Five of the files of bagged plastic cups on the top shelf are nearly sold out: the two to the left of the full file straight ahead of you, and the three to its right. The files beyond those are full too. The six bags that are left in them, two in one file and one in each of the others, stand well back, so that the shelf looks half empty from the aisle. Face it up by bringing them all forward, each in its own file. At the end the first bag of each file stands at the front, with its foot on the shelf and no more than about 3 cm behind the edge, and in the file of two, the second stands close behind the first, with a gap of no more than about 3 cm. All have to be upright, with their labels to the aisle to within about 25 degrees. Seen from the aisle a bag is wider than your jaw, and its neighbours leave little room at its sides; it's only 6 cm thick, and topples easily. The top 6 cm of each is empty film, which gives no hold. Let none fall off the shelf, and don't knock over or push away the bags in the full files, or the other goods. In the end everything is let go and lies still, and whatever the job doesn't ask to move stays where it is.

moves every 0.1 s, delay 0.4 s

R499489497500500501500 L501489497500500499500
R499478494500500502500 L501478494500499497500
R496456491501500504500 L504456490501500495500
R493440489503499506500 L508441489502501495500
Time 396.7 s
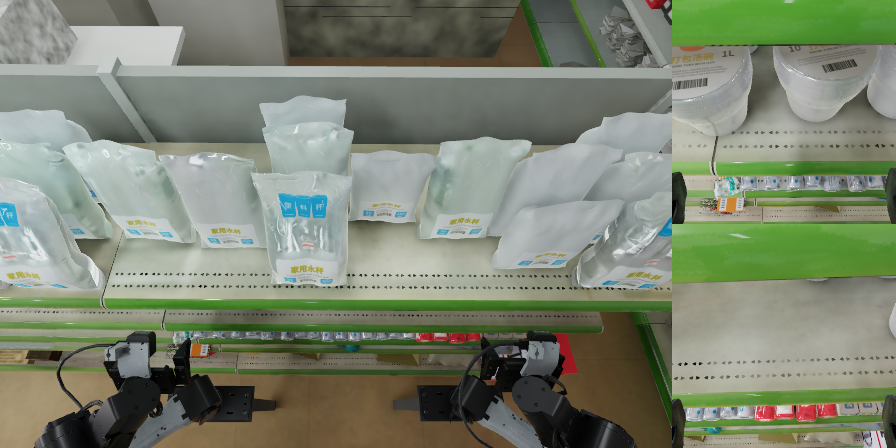C564 R590692277501554584600500498098 L412694276500557582600499500098

R489432489504498506500 L514434490503503496500
R485431491506496505500 L518433492504505497500
R482431494508495503500 L520433494506507499500
R481431496509493502500 L522432497508508500500
R480431498510493499500 L522432499510508501500
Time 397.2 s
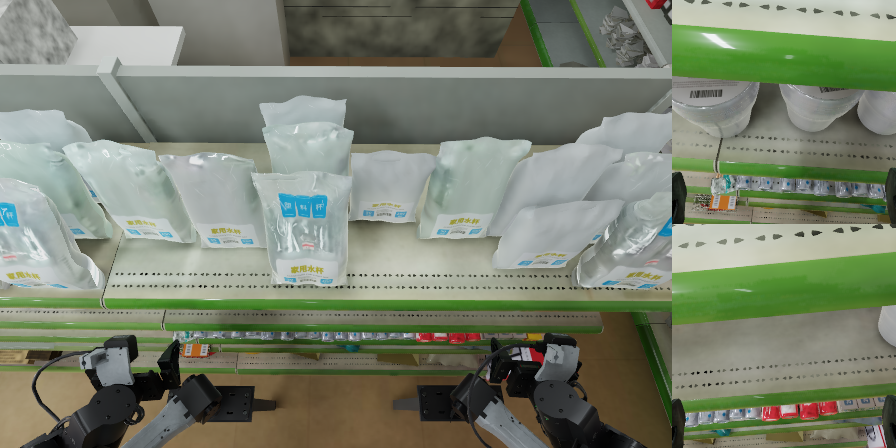C564 R591679274503553584600505493098 L412681273499555584599492506098

R479431500512493498500 L523432502511508503500
R479431502513493496500 L522432504513507505500
R479430503514492494500 L522431506514507507500
R480429506516493491500 L522431508515507510500
R480429508516494489500 L522431510516507512500
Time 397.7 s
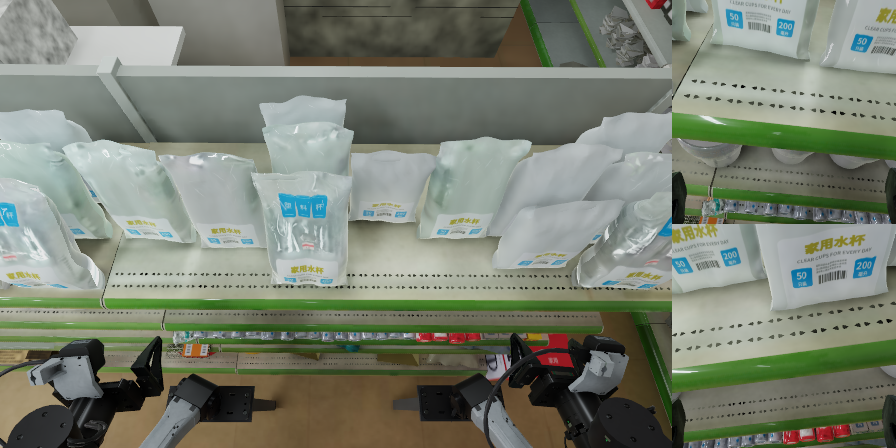C564 R587651271503544590599510492098 L416653270500545589599488506098

R484453505511493491500 L518454509511508510500
R487476503506492494500 L514476506505508507500
R491491500503494497500 L510491503502507505500
R494491498503496498500 L506493502502504503500
R495491498503497499500 L504495502501503502500
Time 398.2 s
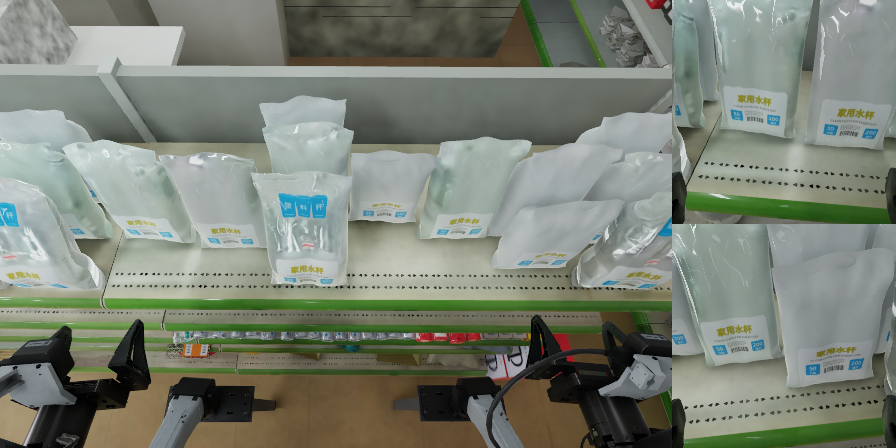C564 R582623273506525597600503493098 L421625272495526596600495506098

R497492499503498499500 L503495502
R498496500 L502496503
R499497501 L502498503
R500498501 L501499502
hold
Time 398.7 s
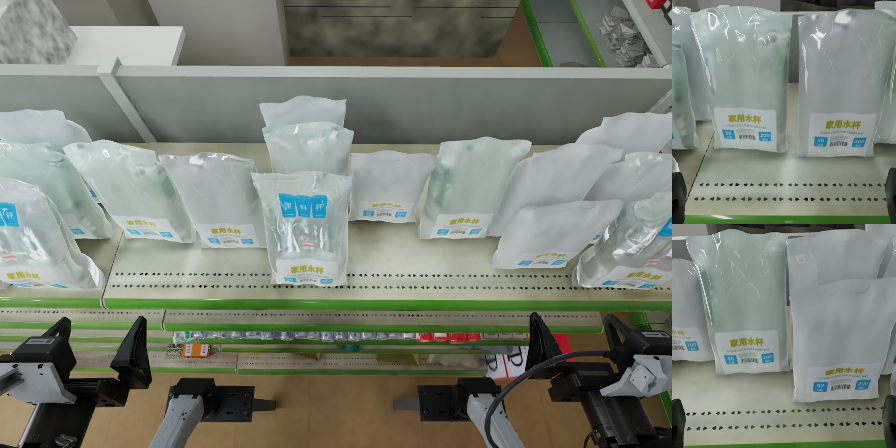C564 R580620273502522597600500498098 L424622272499524597600499501098

hold
hold
hold
R500495509 L500494508
R500491517 L501489516
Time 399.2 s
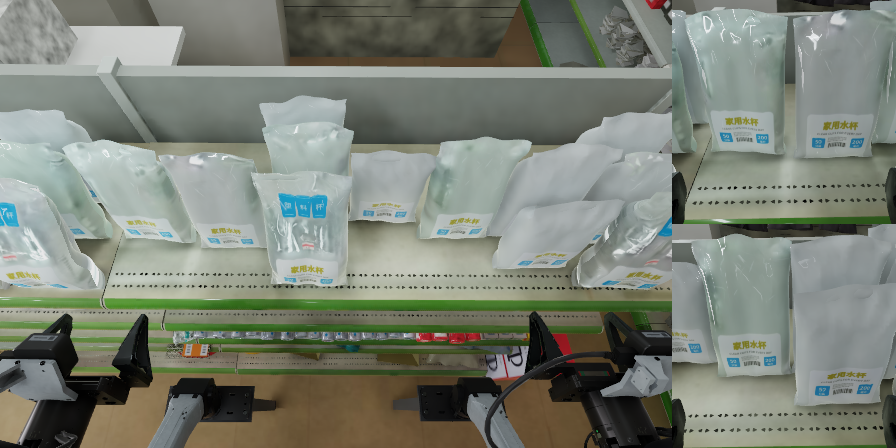C564 R579619273501522598600499499098 L424621273500524597600500499098

R500489530500500501494 L501487530499500500493
R499489538499500501494 L502487539498500500493
R500491535 L502490537
R500493535499499500495 L501493536498501500494
R500493534500498500495 L501493535499502500494
R501494529 L500494531
R503499532500499500494 L499497532499501500495
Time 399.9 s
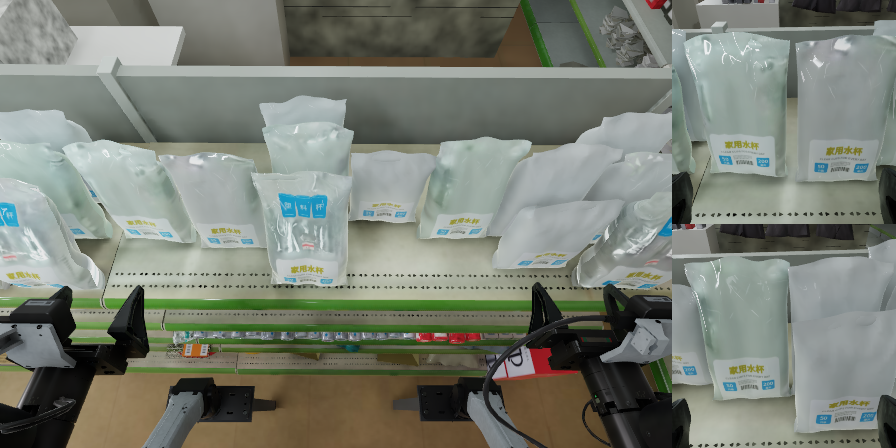C564 R580615283502521598600500498093 L424616283499523597600500501092

R504500536500498500494 L498500531499501500495
R504504537 L497501531
R505507540498498500495 L496503532499501500495
R506508541498498500495 L495506534498501500495
R508508539 L495508535497501500500
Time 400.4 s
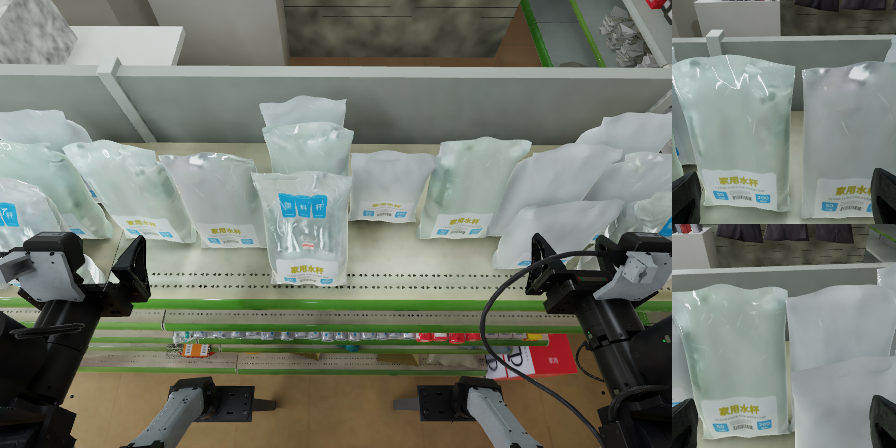C564 R581611299503519598600500497084 L423613299499525597600500501083

R510507538498499501495 L494508535497501500495
R511506537499499501495 L492507535497501500495
R512506537 L492506532
R512505535499499500494 L492503531499501500495
R513503534499498500495 L491499530500502500495
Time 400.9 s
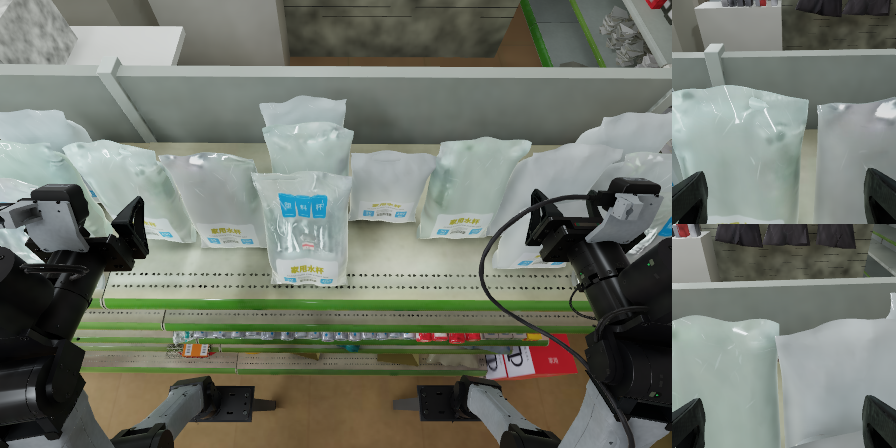C564 R584611317502519598600500498077 L420612314499524597600500501076

R514499533 L491494526
R515495531 L491493525501501501500
R515494530501498499500 L490495526499501500500
R516494529500499499500 L488498527497501500500
R516501528498499500493 L489509524495501500493
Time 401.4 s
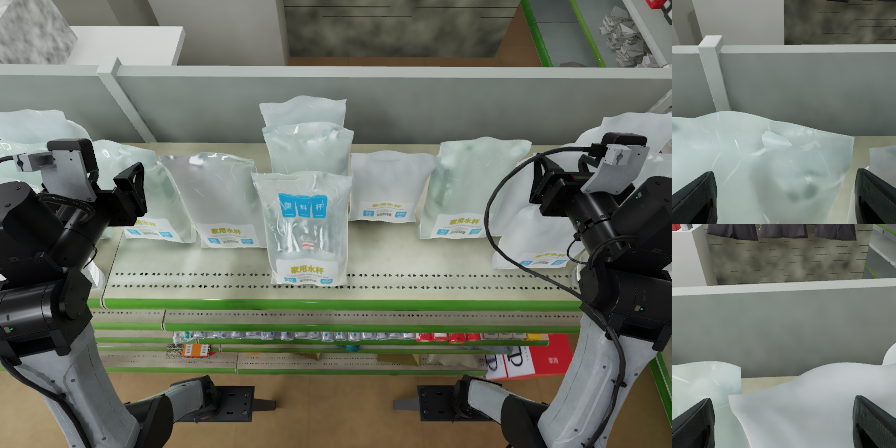C564 R591614336502522597600501497069 L414616331499529596600499501068

R515508525495499500493 L492515520494501500493
R513510521495498500500 L494516513494501501500
R509506515497498499500 L496511508496501501500
R504508506496499499500 L498511502495501501500
R500509499496499500500 L500511498495501500500
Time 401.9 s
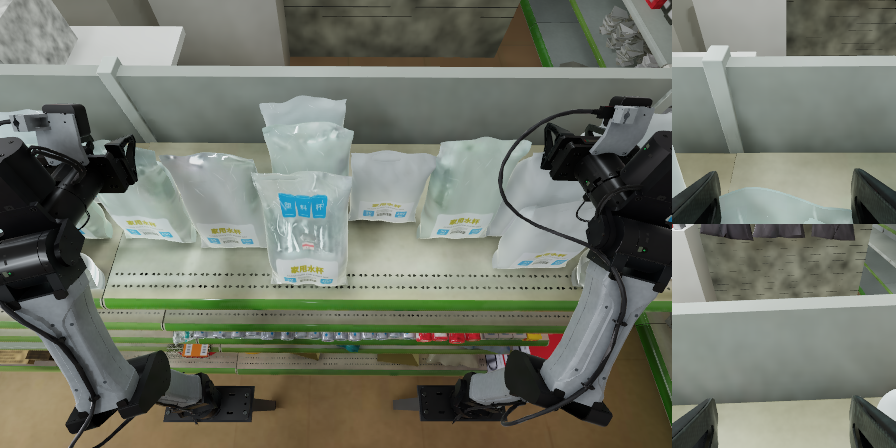C564 R599615352502524597600501497064 L408617344499532595600499501063

R499508496496499500500 L501510497495501500500
R499509496496499500500 L501509497496500500500
R499511497495499500500 L500509497495500500500
R499511498495499500500 L500510497495500500500
R500512498495500500500 L500509498496500500500
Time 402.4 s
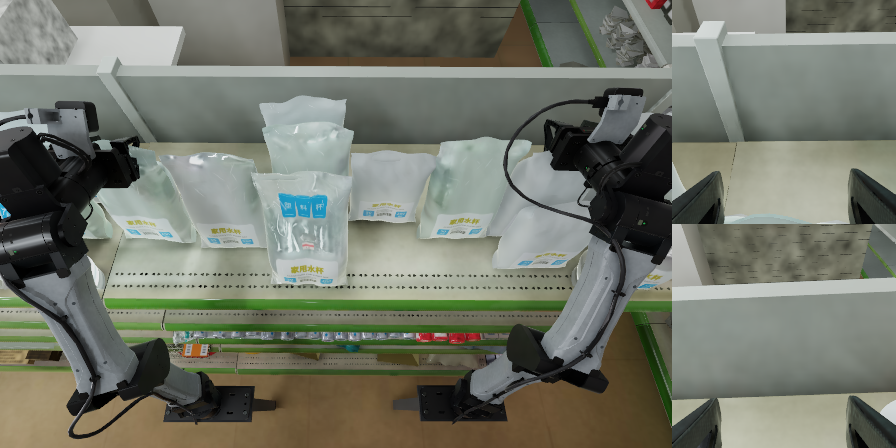C564 R602620358502531595600501498062 L406622348500539592600500500062

R500511499496500500500 L500508498496500500500
R500509498496500500500 L500508497496500500500
R500509498496500500500 L500506498
R500506498 L500503497
R500503498 L501502496
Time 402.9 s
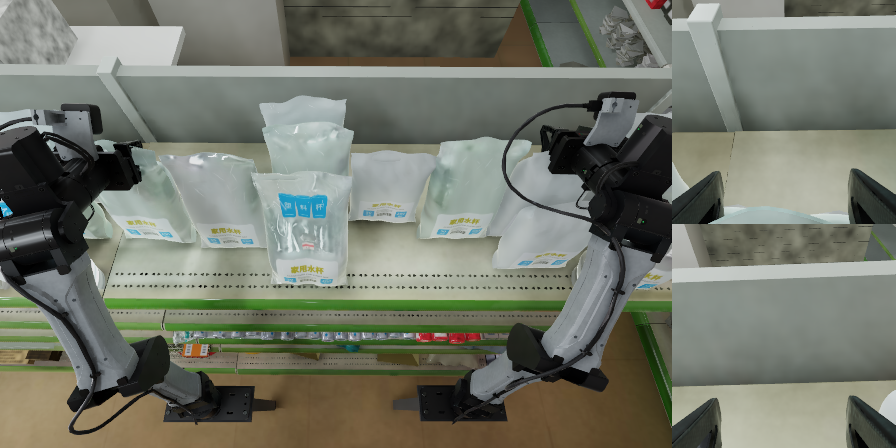C564 R602623358501535594600500499062 L406625348501543590600499500062

R500503498 L501502496
R500502498 L501502496
L500501497
L500500497
L500500497
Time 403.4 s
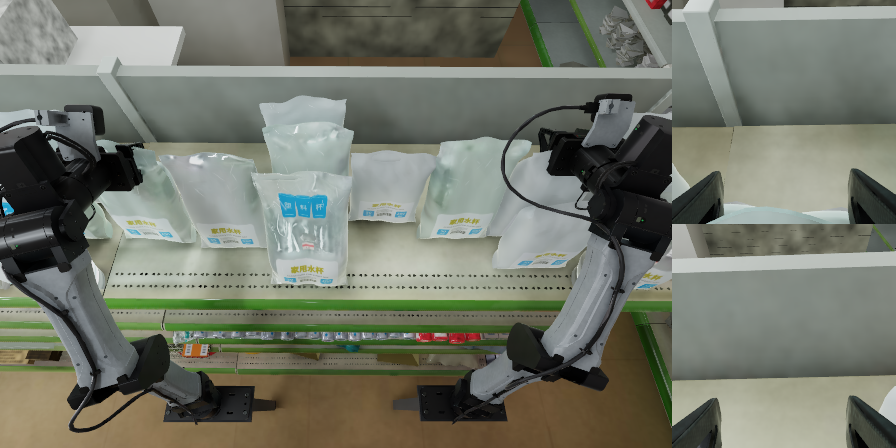C564 R602625358501538593600500499062 L406626348501545589600499499062

R500498499 L500499498
L500499498
L500498498
L500498498
L500498498
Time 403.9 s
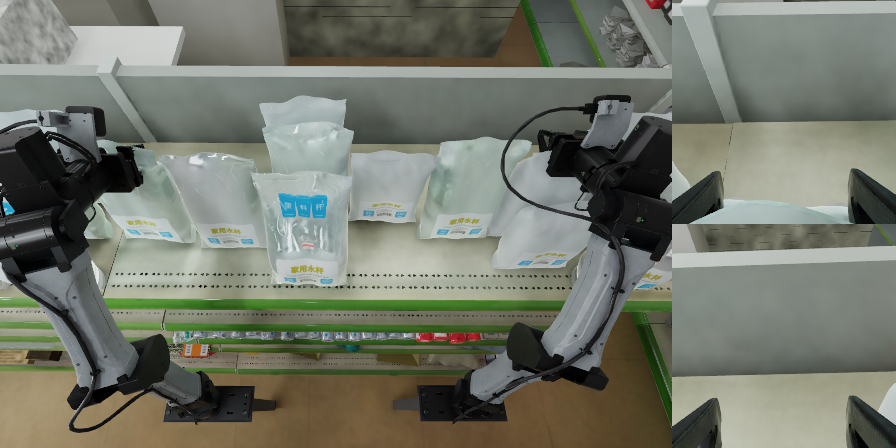C564 R602626357501539592600500499062 L406627348501546589600499499062

hold
hold
hold
hold
hold
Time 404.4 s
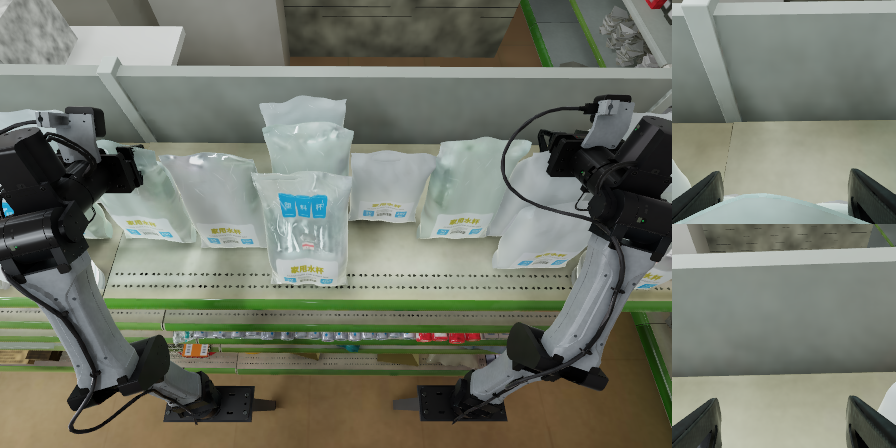C564 R602625357501539592600500499062 L407627347501546589600499499062

R499507500498500500500 L501508501498503500500
R498514500496500500500 L503515502496506500500
R499524497493500501500 L503522500496505500500
R499526492492500500500 L503524497497505500500
R498524487493500500500 L503524493498503500500
R499529490492501501500 L503530494496503499500
R500528495492501501500 L501530500494502498500
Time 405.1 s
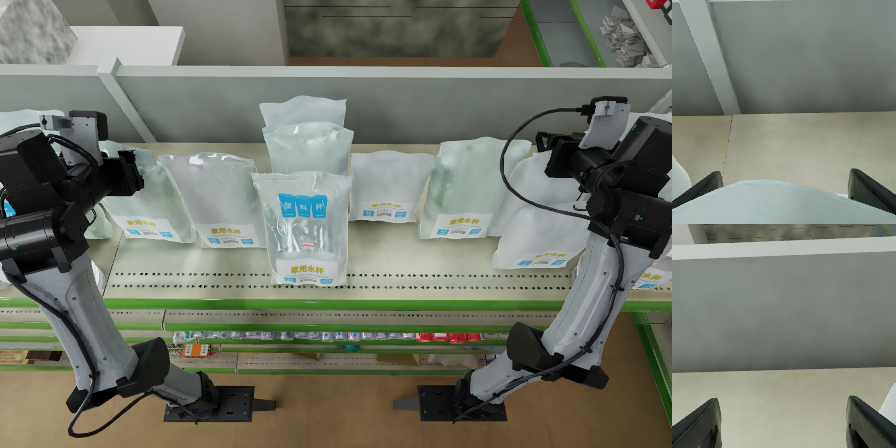C564 R602628358500541591600501499062 L406630347502549587600500498062

R501527498491501502500 L500528504492502498500
R503526500491501502500 L499527507491502498500
R503525501492501502500 L499526508492502498500
R503525500492501501500 L498527504491501498500
R502527497491501502500 L498529500490501498500
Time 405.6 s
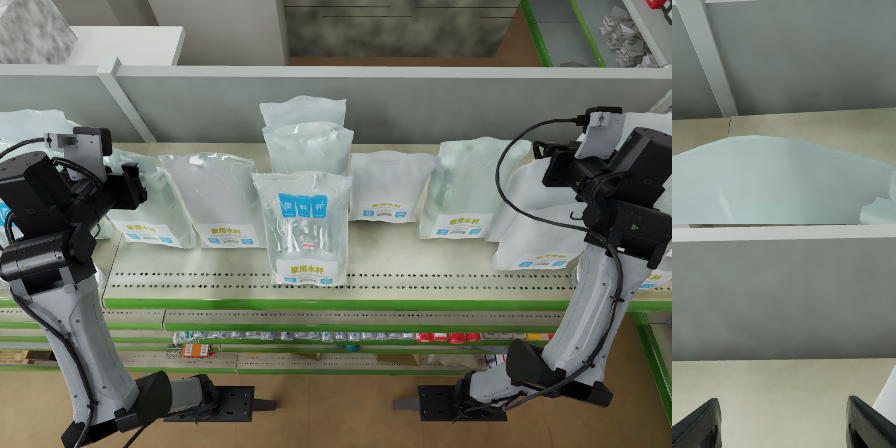C564 R601630355501541591600499500062 L407631343502543590600502496062

R503524494492501501500 L498526493490500498500
R503525491491501502500 L497527486489500498500
R503525488491501502500 L496528480488499498500
R504525486490501502500 L495528477487499499500
R505524484490500502500 L495528477487498498500
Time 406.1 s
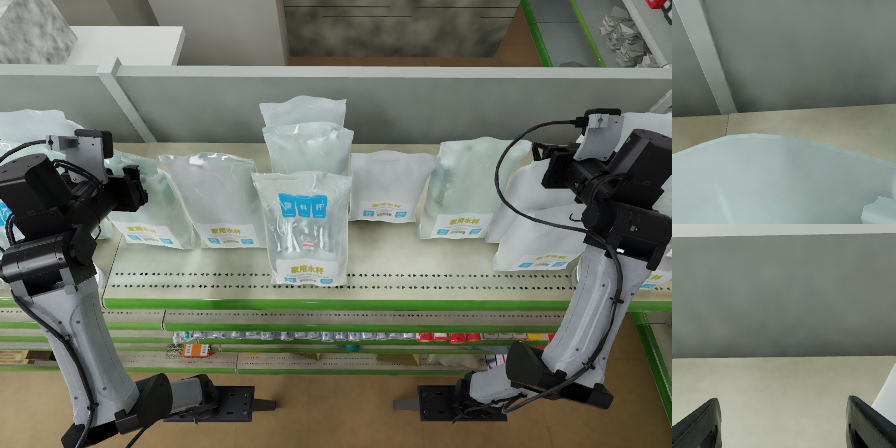C564 R601630354501541591600499500062 L408632343503544590600502496062

R505524485490500502500 L494528477486498498500
R505524485490500502500 L493528477487498498500
R504524485490500502500 L493527476487498498500
R504523484490501502500 L494527476488497498500
R505523485490501502500 L494527476488497498500
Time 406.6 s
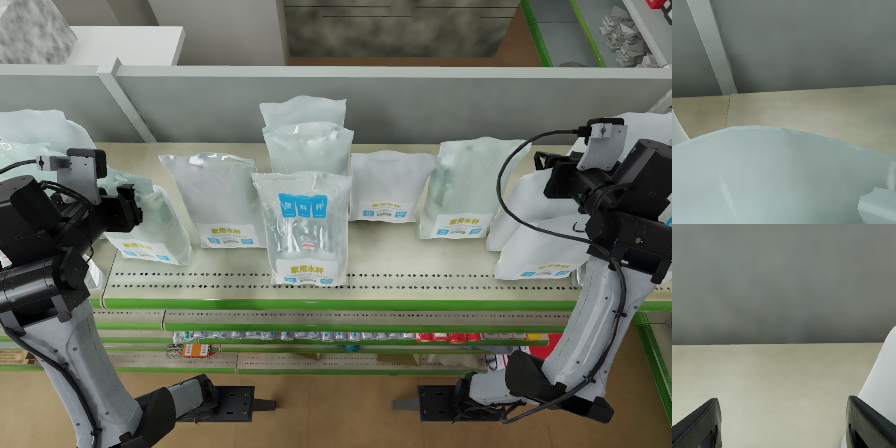C564 R601631349501543590600499500062 L408632332503546589600502496062

R504522487490501502500 L494524480489498498500
R504521489491500502500 L494522484489498498500
R504508491492500502500 L495508490490499498500
R504495491493501502500 L495492493491499498500
R505490498500501501500 L494489500497499499500
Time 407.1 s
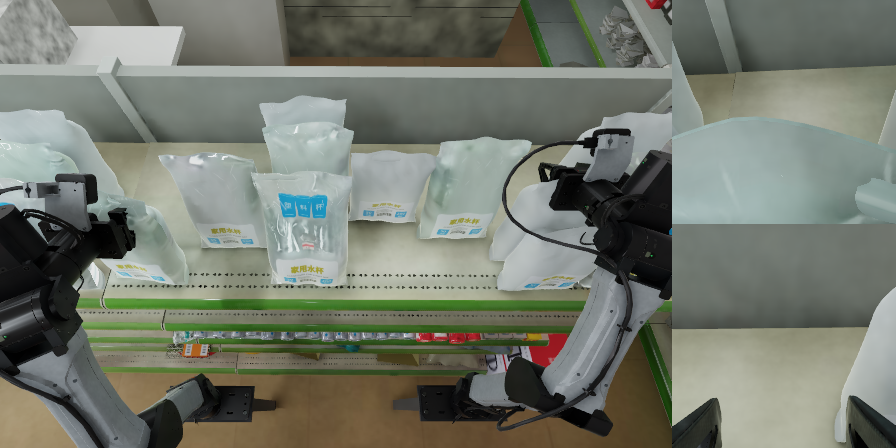C564 R602631343501546589600498500062 L408633320501548587600502498062

R506485504508501500500 L493488506504499500500
R502466502516501500500 L495480505509499500500
R495447497521500501500 L498467503513499500500
R478444498521499501500 L503459504515500500500
R465451502519499501500 L508457506516501499500
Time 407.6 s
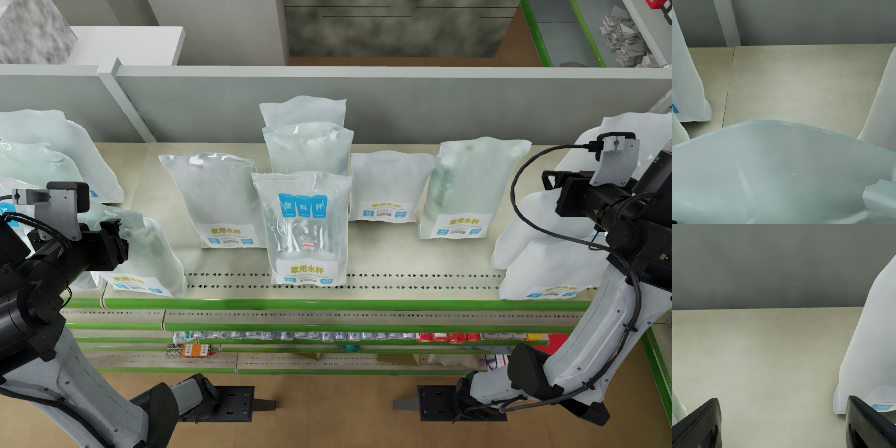C564 R603631340500552585600499500062 L407632315501556583600499499062

R459466506514499502500 L509462507515501498500
R461477506510502503500 L515471511512501498500
R464485506507504503500 L522477513509501497500
R465489508505505502500 L522481514508499498500
R479490504504506502500 L511484509506497498500
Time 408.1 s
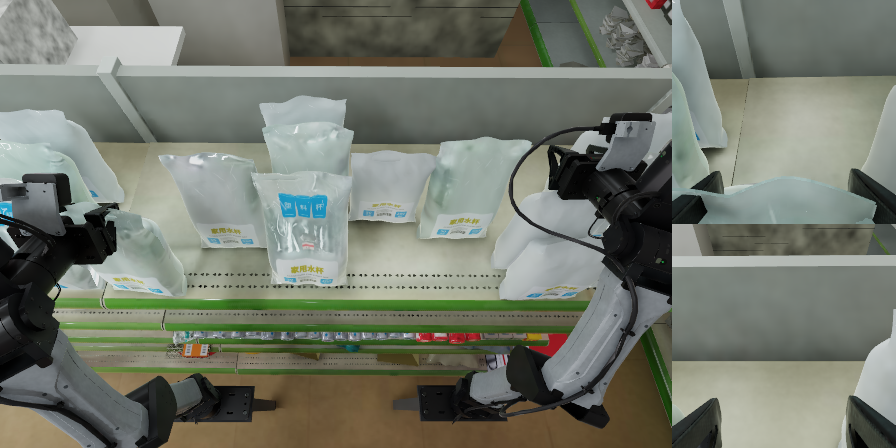C564 R597618344499534594600498502062 L406623316498546589600502502062

R480489506505506502500 L510489509505495498500
R477489510506506502500 L514492512504495498500
R467490514506504502500 L518492515504496498500
R479494511504505502500 L509493510503495498500
R480494512505506502500 L508493511503494498500
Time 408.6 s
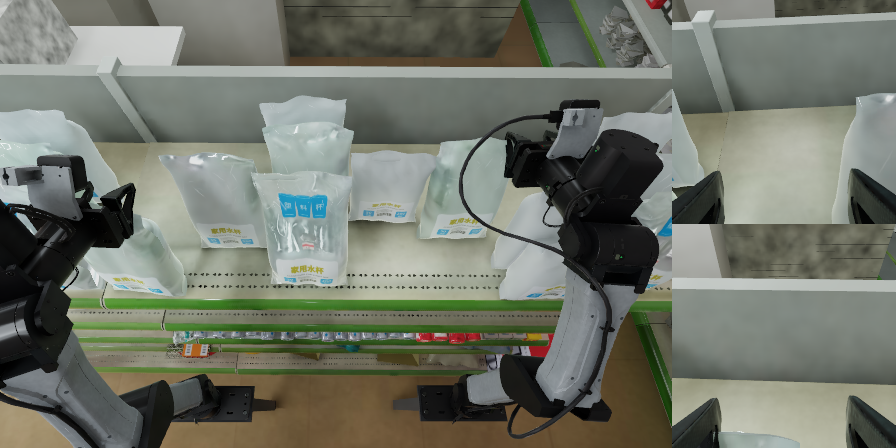C564 R580616348497530595600498504062 L415617321503538592600501496062

R476490513507505502500 L512493515503495498500
R467490514507504503500 L517493519503496498500
R478496512504504503500 L510493515504495498500
R478494513505505503500 L510489513505495498500
R474487511509505503500 L513488511506495498500
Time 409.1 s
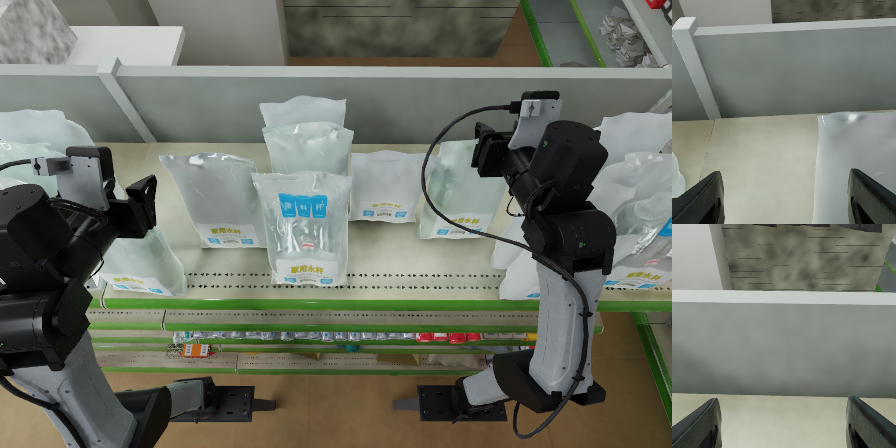C564 R567615353498526597600497503062 L423617325503537593600501496062

R466484511511503503500 L519490515506496498500
R478488507508504503500 L512490513505496498500
R479494510506504502500 L511494514503495498500
R473494513508504503500 L515494516504496498500
R465492515509503503500 L520491516505497497500
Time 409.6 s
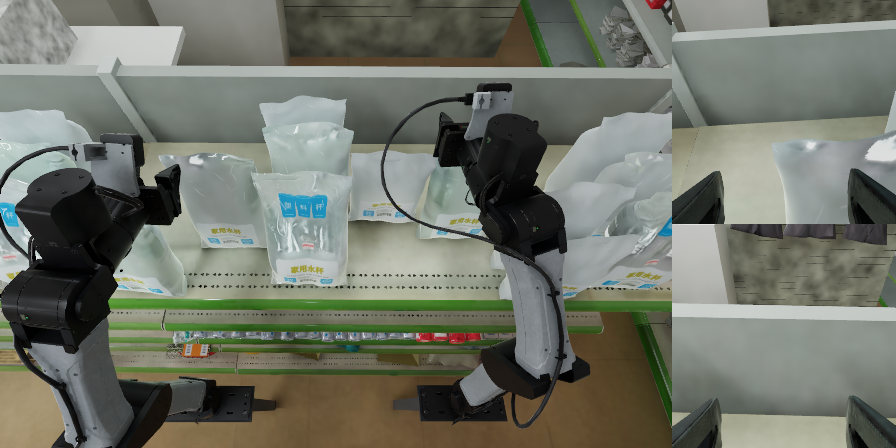C564 R552616359498521598600497502062 L430617331503536593600502496062

R475495510506502502500 L513489511505496497500
R477499511505503502500 L513492512504496497500
R474496510506503502500 L516491513505496496500
R467495510506502502500 L520491514505497496500
R477496507505502502500 L513490511504497496500
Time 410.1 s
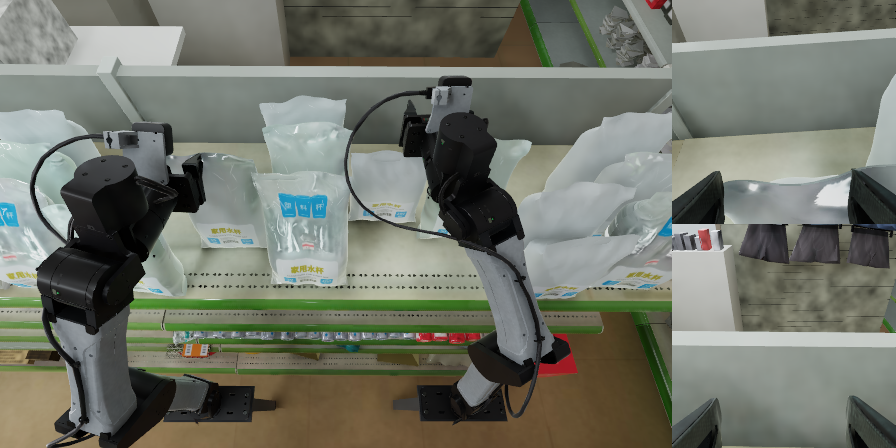C564 R539615364499513599600497502062 L438618337502536593600503496062

R489508504499502502500 L510498509502497496500
R498515499495502503500 L508504505500497496500
R498521498493502503500 L509509504498498497500
R496520499494501504500 L507506504499498497500
R496518498494501504500 L505504503499498497500
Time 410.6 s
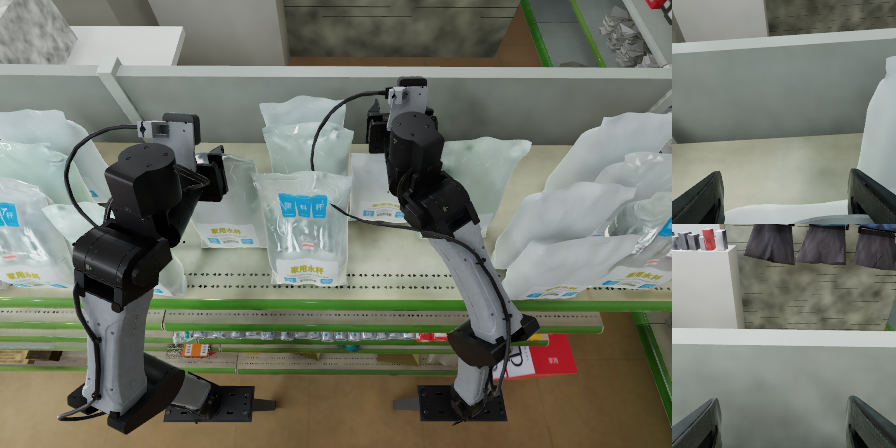C564 R527620370500512599600496501062 L444620342501536593600504498062

R497513497495501505500 L503505502498498497500
R497510497496501505500 L503506502497499497500
R497508498497500505500 L504504503498499497500
R496507499497500505500 L504501504499499497500
R495507500497500504500 L503498503500499496500
